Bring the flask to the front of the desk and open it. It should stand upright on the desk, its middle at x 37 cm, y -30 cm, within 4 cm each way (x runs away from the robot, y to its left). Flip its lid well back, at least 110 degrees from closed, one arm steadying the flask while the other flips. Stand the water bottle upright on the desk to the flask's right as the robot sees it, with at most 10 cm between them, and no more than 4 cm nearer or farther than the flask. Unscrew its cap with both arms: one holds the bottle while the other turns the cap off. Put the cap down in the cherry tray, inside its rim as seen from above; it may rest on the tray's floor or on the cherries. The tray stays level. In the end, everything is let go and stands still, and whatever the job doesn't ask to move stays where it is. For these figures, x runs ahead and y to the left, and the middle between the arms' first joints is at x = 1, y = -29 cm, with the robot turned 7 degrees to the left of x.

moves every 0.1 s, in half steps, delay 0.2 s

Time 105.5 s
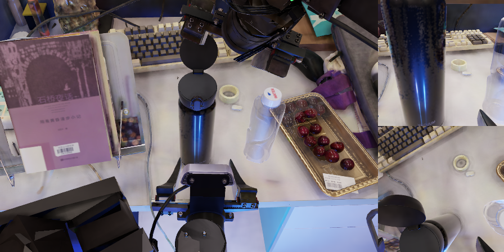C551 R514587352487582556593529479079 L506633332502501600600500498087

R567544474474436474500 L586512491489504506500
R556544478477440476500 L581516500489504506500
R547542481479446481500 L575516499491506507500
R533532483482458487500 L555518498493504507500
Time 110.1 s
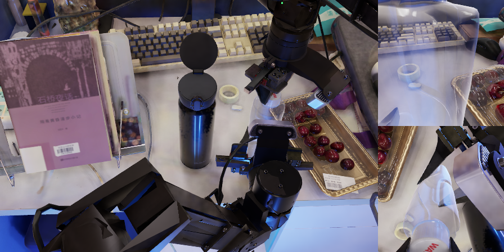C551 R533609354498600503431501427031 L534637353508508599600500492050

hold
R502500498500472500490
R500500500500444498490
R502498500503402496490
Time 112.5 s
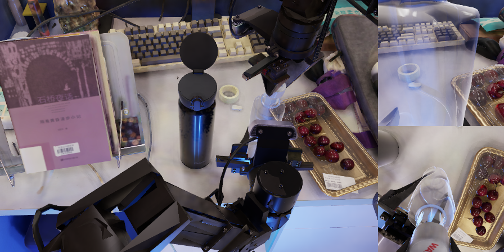C551 R537604348498600505581499559031 L534637353508508599600500492050

R493502507504492503490
R493502507504494503490
R491500507504494503490
R493498503502494502490
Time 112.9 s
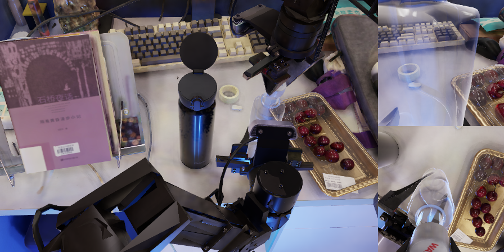C551 R537604349497600506580499560031 L534637353508508599600500492050

R496498501
hold
hold
hold
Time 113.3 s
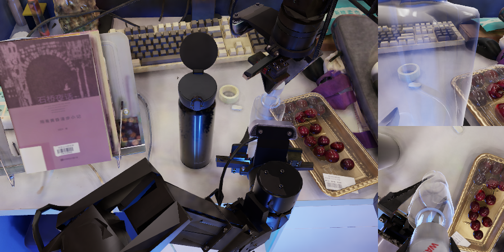C551 R537603350497600507579498562031 L534637353508508599600500492050

R517502492499514504490 L500500500500500500538
R537502485499528504490 L500500502500500500538
R566506476499548506490 L500500500500500500532
R583510472499560506490 L505500497500502500512
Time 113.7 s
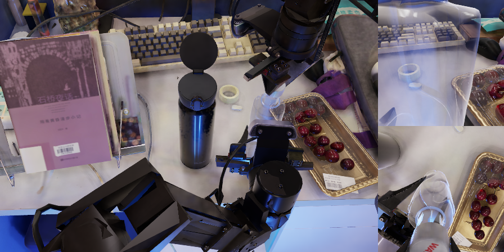C551 R538604348496600507581499559031 L534637353507508599600500493065

R588532469495564505490 L507502497
R581552472493564503490 L507502497
R575578473492560501490 L504500476
R572592477492558497490 L500498458
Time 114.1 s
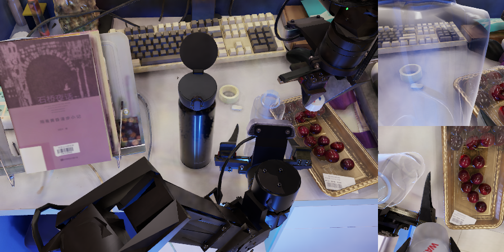C551 R553607342496600507596502527031 L534637353507508599600500493087

R564598481492550497490 L497492429
R555600486495544495490 L493486412
R537598494497530495490 L493486414
R522594499501518496490 L491490424
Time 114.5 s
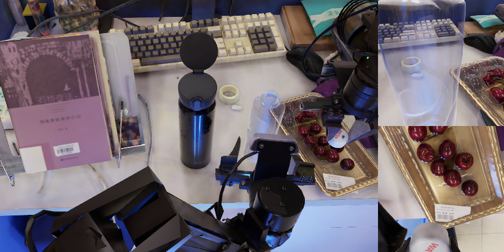C551 R565625336498600501600502493031 L534637344509508599600501491087

R510582503502508498490 L490492446
R505572505 L492494460
R505548505 L495496481
R506530503 L495498493
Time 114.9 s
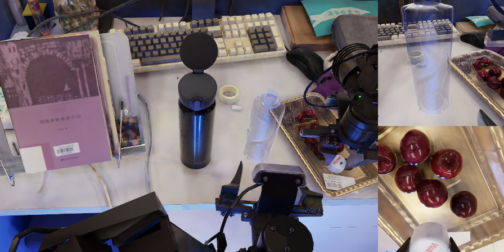C551 R568641335499600500599501483031 L533635330509508599600501491087

R504518501 L496498499
R504516499
R505510497
R505506497
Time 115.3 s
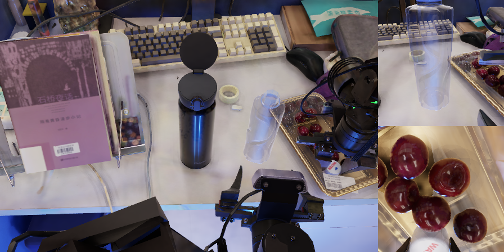C551 R568646336499600501599501483031 L533635328508507599600501492087

R505506495
R505506495
R505506495
R505504497
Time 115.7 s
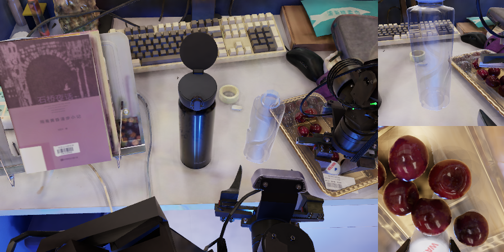C551 R568647336499600501599501483031 L532634328508507599600501492087

R504502499
hold
hold
hold
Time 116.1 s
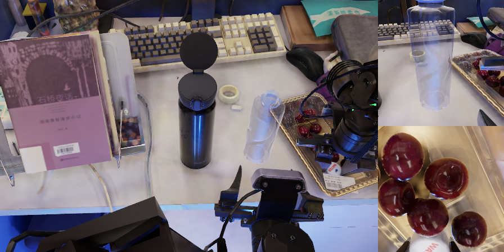C551 R569647335500600501598500482031 L532634328508507599600501492087

hold
R500500498498500500514
R500500498498500500512
R500500500500500500510
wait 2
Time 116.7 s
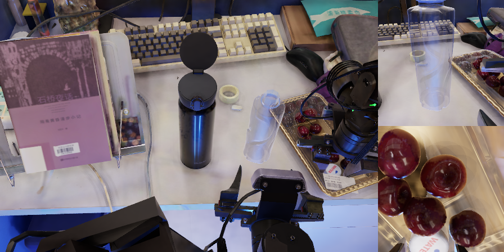C551 R569648335500600500598500482041 L532634328508507599600501492087

hold
R500484502
R500468502
R501436496504496499519
R500416490508494499519
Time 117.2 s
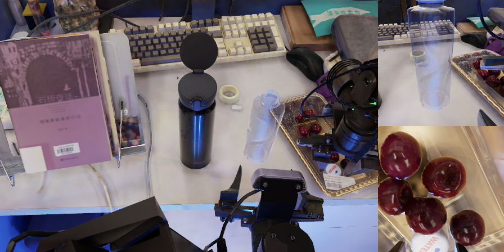C551 R569646335500600500598500482042 L532634328508507599600501492087

R501400482516486498511
R499396478521480497500
R501416480519480495500
R500440484513484496500
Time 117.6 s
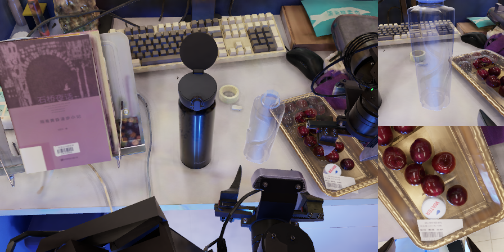C551 R569633335500600508599501485060 L532634328508507599600501492087

R500472490505490497500
R499490496
hold
hold
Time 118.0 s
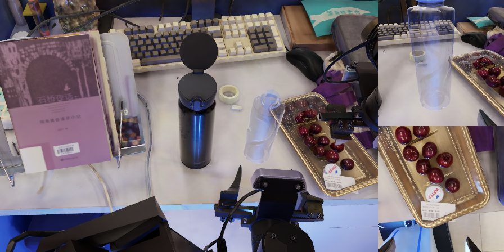C551 R569620332501598518600500494060 L532634328508507599600501492087

hold
hold
hold
hold
hold
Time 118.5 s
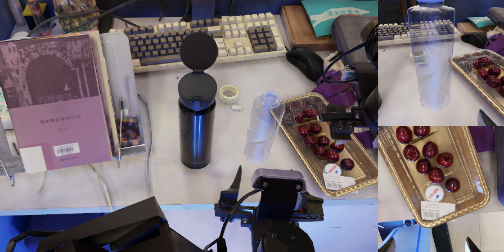C551 R569620332501598518600500495060 L532634328508507599600501492087

hold
hold
hold
hold
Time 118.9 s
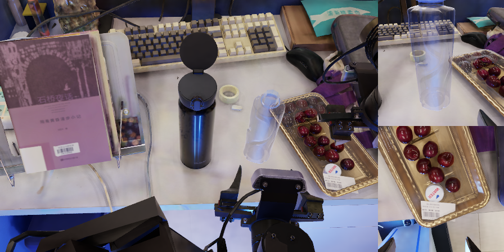C551 R569620332501598517600499495060 L532634328508507599600501492087

hold
hold
hold
hold
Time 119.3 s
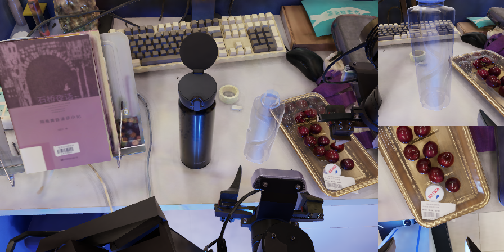C551 R569620332501598517600499496060 L532634328508507599600501492087

done
